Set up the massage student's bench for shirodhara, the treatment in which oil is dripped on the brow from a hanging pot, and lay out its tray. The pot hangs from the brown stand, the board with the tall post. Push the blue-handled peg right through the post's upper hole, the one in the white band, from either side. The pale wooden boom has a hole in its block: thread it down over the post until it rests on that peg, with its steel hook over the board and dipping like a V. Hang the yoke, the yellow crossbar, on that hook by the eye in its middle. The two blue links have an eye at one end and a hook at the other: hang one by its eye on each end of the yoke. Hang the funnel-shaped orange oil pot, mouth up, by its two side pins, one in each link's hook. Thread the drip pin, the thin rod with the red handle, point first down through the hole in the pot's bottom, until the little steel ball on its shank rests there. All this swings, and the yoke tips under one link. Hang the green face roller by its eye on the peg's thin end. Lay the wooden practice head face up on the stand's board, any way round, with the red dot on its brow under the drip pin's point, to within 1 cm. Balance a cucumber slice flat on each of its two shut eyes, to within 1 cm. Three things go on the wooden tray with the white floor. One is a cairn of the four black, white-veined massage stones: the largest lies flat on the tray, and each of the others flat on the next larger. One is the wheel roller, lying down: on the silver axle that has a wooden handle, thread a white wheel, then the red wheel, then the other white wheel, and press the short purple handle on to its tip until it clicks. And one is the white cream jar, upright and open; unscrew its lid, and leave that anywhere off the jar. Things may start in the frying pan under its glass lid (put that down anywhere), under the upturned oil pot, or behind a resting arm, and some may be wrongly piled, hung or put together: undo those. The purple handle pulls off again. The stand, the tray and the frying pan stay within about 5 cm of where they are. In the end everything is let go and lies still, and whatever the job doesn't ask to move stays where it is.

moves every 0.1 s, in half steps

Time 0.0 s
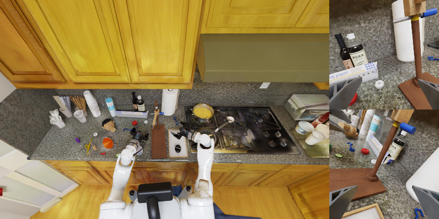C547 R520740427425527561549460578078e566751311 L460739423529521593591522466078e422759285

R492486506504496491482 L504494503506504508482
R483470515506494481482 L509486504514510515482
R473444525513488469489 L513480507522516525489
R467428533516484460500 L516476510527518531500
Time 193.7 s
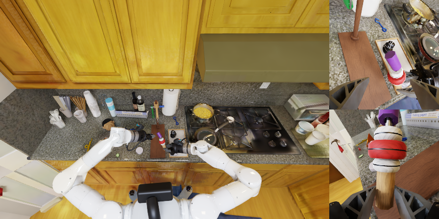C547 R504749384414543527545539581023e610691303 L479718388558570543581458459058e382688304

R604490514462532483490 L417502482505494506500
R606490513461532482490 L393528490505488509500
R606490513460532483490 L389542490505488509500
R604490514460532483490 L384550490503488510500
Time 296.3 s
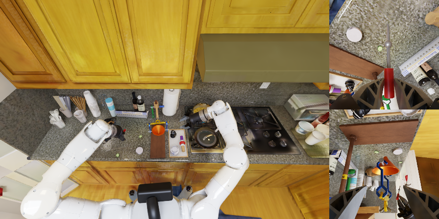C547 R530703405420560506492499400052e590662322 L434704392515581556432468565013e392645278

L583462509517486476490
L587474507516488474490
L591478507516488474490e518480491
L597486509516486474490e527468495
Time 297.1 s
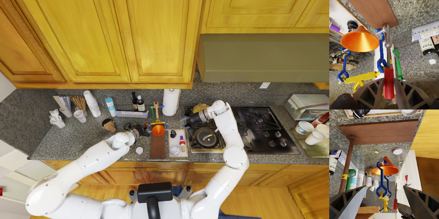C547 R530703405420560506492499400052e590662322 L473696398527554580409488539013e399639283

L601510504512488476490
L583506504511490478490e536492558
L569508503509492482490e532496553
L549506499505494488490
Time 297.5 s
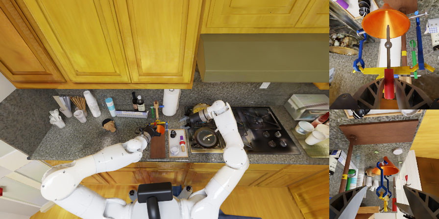C547 R530703405420560506492499400052e590662322 L488697400527544586405498531013e406636292

L535504498504496494490
L518500500
L508502498
hold
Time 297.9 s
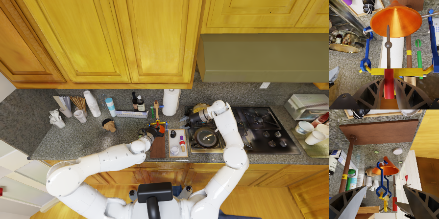C547 R530703405420560506492499400052e590662322 L492697400527542587405500530013e409635295

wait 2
L501506502
L500512504
L500516504
L498516505501500502490
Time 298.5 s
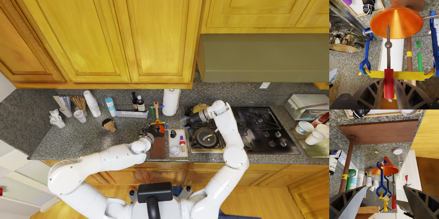C547 R530703405420560506492499400052e590662322 L492698401527542587405500530013e410635296

L498516505
L497518504502500504490
L500518504
L499518503
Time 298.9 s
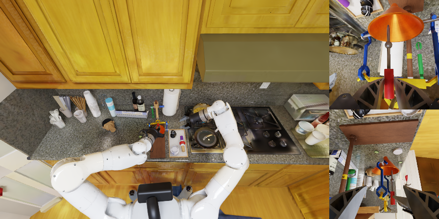C547 R530703405420560506492499400052e590662322 L492701402527541587405498530013e411635298

L496516506
L496516506501500502490
L499516507
L498514505499500503490
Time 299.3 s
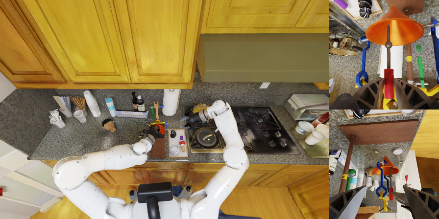C547 R530703405420560506492499400052e590662322 L492704402526541587405497530013e412636300

L497514508
L497512511
L497514511
L497510508
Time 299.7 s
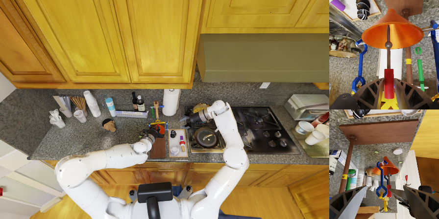C547 R530703405420560506492499400052e590662322 L492707404526541587405497530013e413636302

L499510507
L500510509
L498512510
L498512510
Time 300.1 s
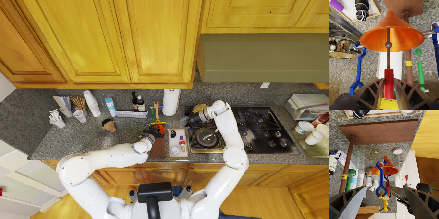C547 R530703405420560506492499400052e590662322 L492708406526541587405497530013e414637303

L498512510
L497514508
L497514504
L498514501
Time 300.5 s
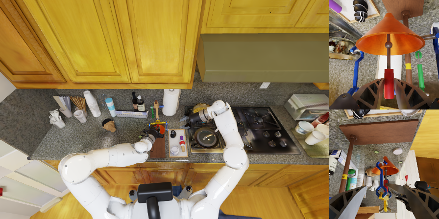C547 R530703405420560506492499400052e590662322 L491710407526541587405497530013e414638305

L498514501
L498516501
L500516500
L499516498
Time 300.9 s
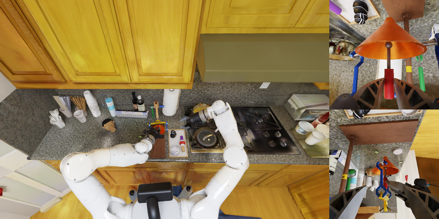C547 R530703405420560506492499400052e590662322 L492713407526541587405497530013e415638306

L497518499
L497514499
L497514499
L498516501
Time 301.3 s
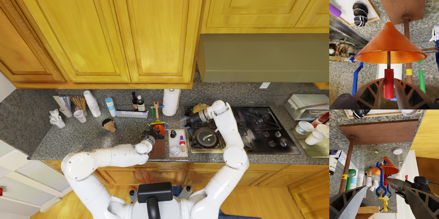C547 R530703405420560506492499400052e590662322 L492715407526541587405497530013e416639308

L497520499
L497518499
L497518499
L497516499
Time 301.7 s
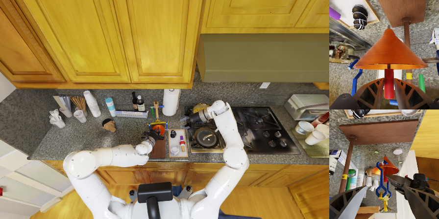C547 R530703405420560506492499400052e590662322 L492718407526541587405497530013e417640310

L497516499
L498516501
L498512501e497510511
L497506499
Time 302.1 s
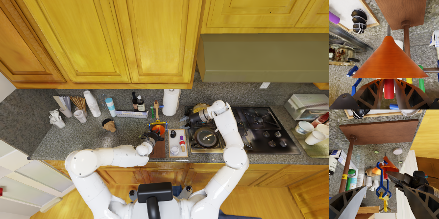C547 R530703405420560506492499400052e590662322 L491721407526541587405496530013e417641311

hold
hold
L500498500502500499518
L500498500502500499518
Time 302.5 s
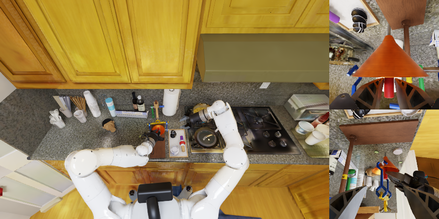C547 R530703405420560506492499400052e590662322 L491721407526541587405497530021e417641311

L500502500500498500515
hold
hold
hold
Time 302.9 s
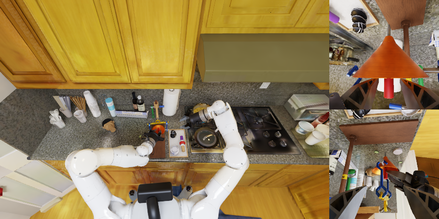C547 R530703405420560506492499400052e590662322 L491721407525541588404497529030e416641311

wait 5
L493490481
L488482463
L478474453500500500536
L473472451500498500536
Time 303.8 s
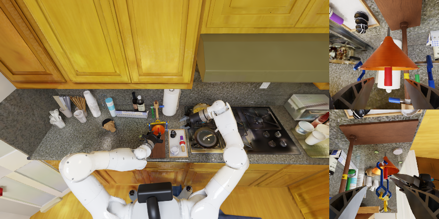C547 R530703405420560506492499400052e590662322 L489717400525541588404497529052e412639305

L437468474503488501523
L407468494505482502505
L385468512507476501500
L377468518508472503500
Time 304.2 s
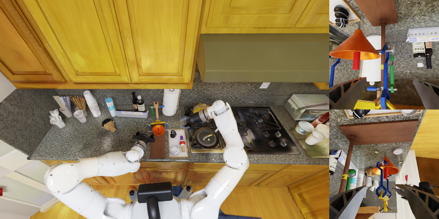C547 R530703405420560506492499400052e590662322 L470711400512538592401495515065e405639295

L372474523510470502500
L372478523509470500500e458522470
L372502526507470501500e464526491
L374516531507468501500
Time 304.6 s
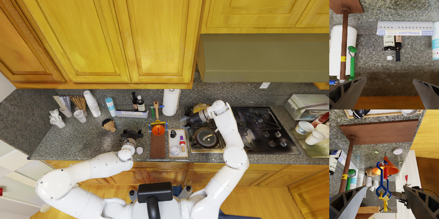C547 R530703405420560506492499400052e590662322 L445708405492531595400494494065e399642292

L381548535507468501500
L389564537507470501500
L398590534504470503500
L406596535505470502500
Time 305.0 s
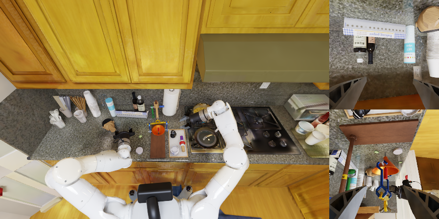C547 R530703405420560506492499400052e590662322 L423719413471525593404495472065e401647304

L413602536504472503500
L413602536504474503500
L417596536505474502500e502590573
L416596534505474502500e495600561
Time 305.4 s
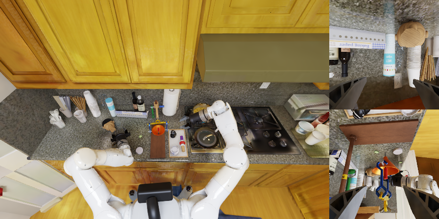C547 R530703405420560506492499400052e590662322 L406738420454520586411496454065e405661320

L428584530504476500500
L435572527505480502500
L451554523505484502500e497572524
L457548518503486501500e490566512
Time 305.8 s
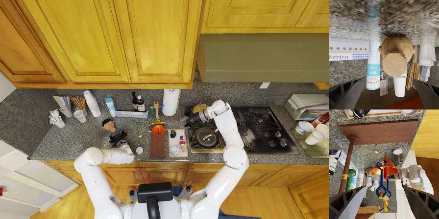C547 R530703405420560506492499400052e590662322 L395751425443517580418497442065e406676327

L470534511502490499500
L480522508502494499500
L489510505
L497504504e494512496
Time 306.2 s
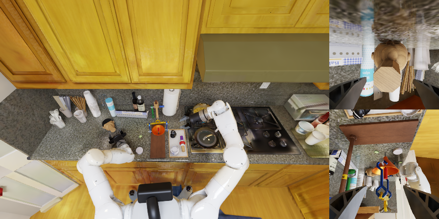C547 R530703405420560506492499400052e590662322 L391755427440516578421498439065e405681328

hold
hold
hold
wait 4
L489498514502494499500
